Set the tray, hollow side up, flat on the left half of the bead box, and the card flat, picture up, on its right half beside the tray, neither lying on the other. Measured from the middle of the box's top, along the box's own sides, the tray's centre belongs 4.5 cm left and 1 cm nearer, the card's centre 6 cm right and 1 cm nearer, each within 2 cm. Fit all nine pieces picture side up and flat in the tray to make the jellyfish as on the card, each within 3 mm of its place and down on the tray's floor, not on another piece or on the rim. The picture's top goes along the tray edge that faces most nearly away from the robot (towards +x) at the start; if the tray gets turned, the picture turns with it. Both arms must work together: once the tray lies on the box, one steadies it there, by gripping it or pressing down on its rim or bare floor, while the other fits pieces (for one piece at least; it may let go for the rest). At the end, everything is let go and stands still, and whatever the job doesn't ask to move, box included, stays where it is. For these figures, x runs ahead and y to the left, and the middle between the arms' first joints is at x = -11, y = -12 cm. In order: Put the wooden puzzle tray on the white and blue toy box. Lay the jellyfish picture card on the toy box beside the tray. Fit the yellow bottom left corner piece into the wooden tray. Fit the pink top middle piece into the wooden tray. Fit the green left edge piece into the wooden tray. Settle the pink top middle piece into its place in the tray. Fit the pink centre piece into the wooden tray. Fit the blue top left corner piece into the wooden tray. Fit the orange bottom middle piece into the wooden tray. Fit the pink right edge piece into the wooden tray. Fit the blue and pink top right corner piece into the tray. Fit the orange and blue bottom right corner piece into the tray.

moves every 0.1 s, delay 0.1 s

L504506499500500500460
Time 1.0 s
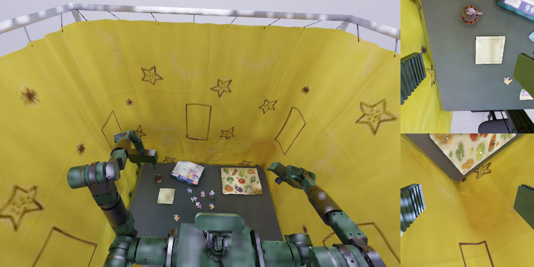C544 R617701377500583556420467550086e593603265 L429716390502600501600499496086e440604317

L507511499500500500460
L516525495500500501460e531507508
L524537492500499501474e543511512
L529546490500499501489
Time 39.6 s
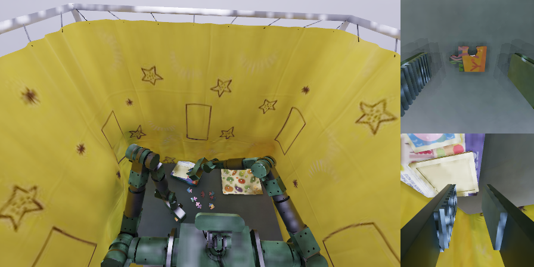C544 R487756408440577522463498407024e580643353 L474780341500600499575499434075e460624343

R480529501501488501500e506543528
R494520500500494501500
R499514501
R500512500
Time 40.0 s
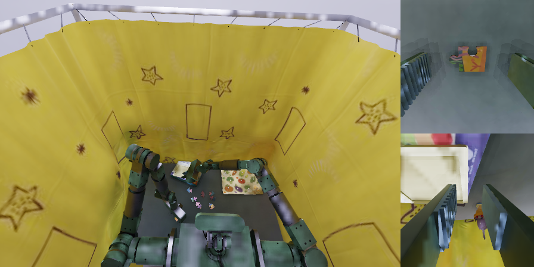C544 R480767407437577513479499402024e580658363 L474780341500600499575499434075e460624343

R500506500
hold
hold
hold
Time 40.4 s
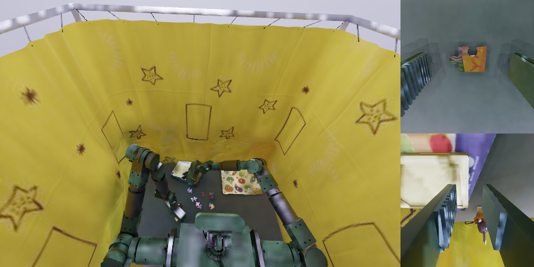C544 R479769408437577513479499402024e580660364 L474780341500600499575499434075e460624343

R500501500 L500503500500500500474
R500501501 L499505499500500500474
R500504502 L499508499500500500490
R501506503 L499511500
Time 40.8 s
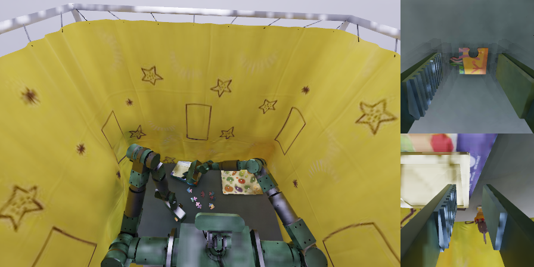C544 R479770408437576513479499402024e580661364 L474782341500600499575499434051e461626344

R501507502 L500510499
R501508501 L500507499
R500506501 L500503500
R500504500
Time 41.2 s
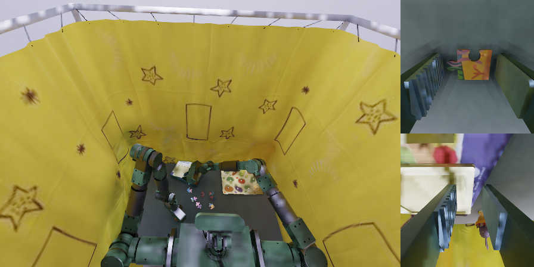C544 R480772409437577513479499402024e581663365 L473784341500600499575499434050e461629348

R500500500 L500500500
R500500500
hold
hold
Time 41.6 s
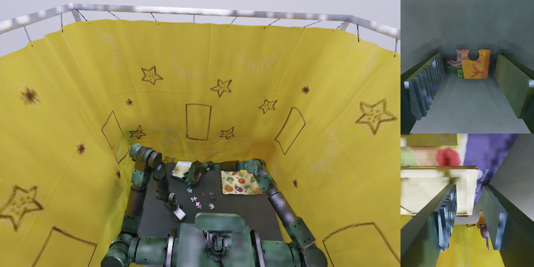C544 R480773409437576513478499402024e581663365 L473784341500600499575499434050e461628347

L500501500
L500503500
L500502500
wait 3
L500502500
L500503500
hold
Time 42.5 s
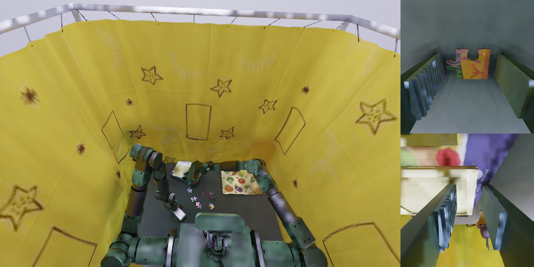C544 R480773409437576513478499402024e581663365 L473785341500600499575499434050e462629347

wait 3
R500501500
R500502500
hold
hold
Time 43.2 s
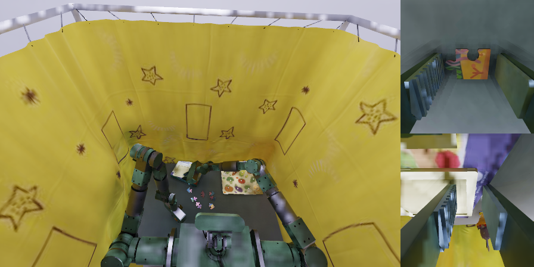C544 R480773409437576513479499402024e581664365 L473785341500600499575499434050e462629348

hold
hold
R500500500500500500476 L500500500500499499482
R500500500500500500476 L500499500500499499482
L500500500500500500500
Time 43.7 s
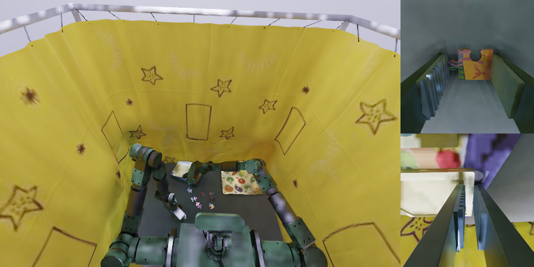C544 R480773409437576513479499402008e581664365 L473785341500600500576500435039e461629348

R500500500500500500504 L500500500500500500504
hold
hold
hold
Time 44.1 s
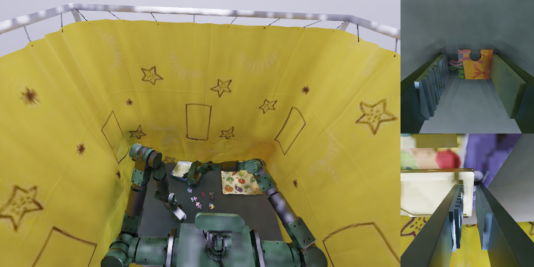C544 R480773409437576513479499402012e581664365 L473785341500600500576500435041e461629348

hold
L500500500500500500491
L500500500500500500491
L500500500500500500495
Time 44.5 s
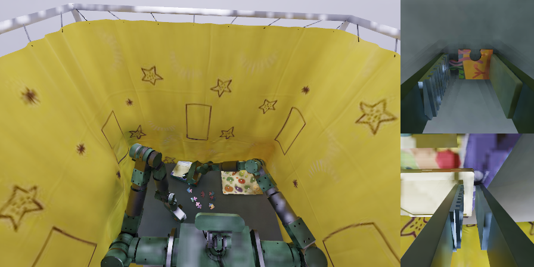C544 R480773409437576513479499402011e581664365 L473785341500600500576500435038e461629348

L500500500500500500495
L500494500500501500495
L500487500500502500505
L500472506500508500500
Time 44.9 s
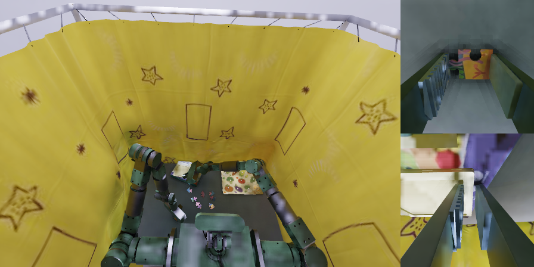C544 R480773409437576513479499402011e581664365 L473783341500600499575499434038e460627346

L500461512500514500500
L500469534501517500500
L500481553501519500500e492493494
L500491558500519500500e493504509
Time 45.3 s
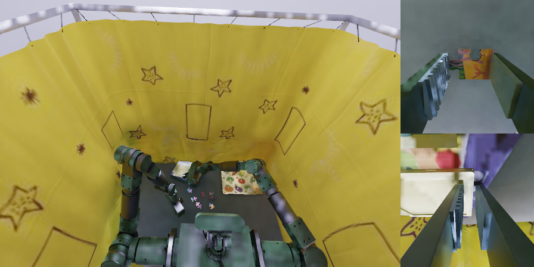C544 R480773409437576513479499402011e581664365 L473771351500600499558499419038e455618337

L501496559500519500500
L500497559500520500500
L499498558500520500500
L500498558500520500500
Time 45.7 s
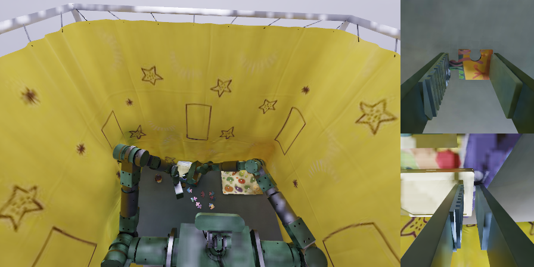C544 R480773409437576513479499402011e581664365 L474768377500600500530500405038e450622344

L500498558500519500500
L500498558500519500500
L500499558499520500500
L496504550499517500500
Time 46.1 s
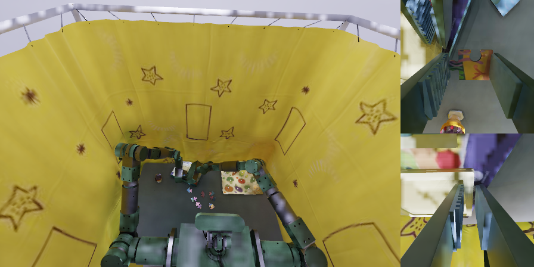C544 R480773409437576513479499402011e581664365 L475766404499600500500500400038e445631355

L491509541500515500500
L490511522500510500500
L490512505500505500500
L493509500
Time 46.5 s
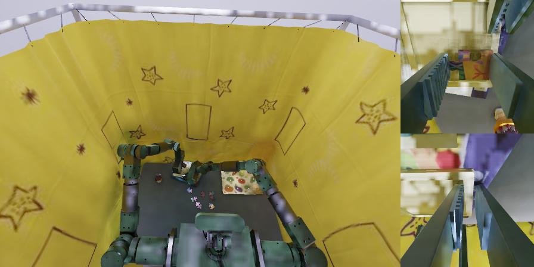C544 R480773409437576513479499402011e581664365 L472769418500600501480501402038e440641364

L495506500
L496504500
L497504500
L498502500
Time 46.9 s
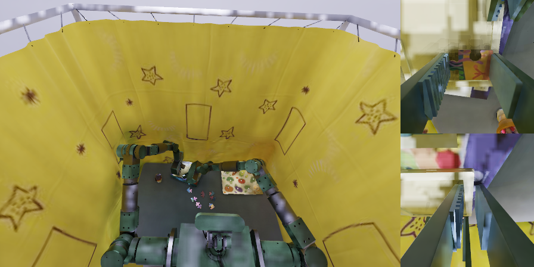C544 R480773409437576513479499402011e581664365 L470772418500600501479501402038e439642365

hold
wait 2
L497503500500498500500
L494506500500496500500
L495506500
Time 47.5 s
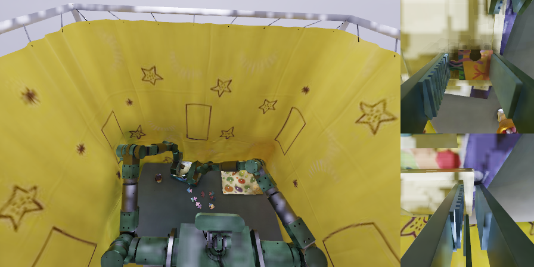C544 R480773409437576513479499402011e581664365 L468773418499600501481501402038e438642365

L496505500
L498503500
hold
hold
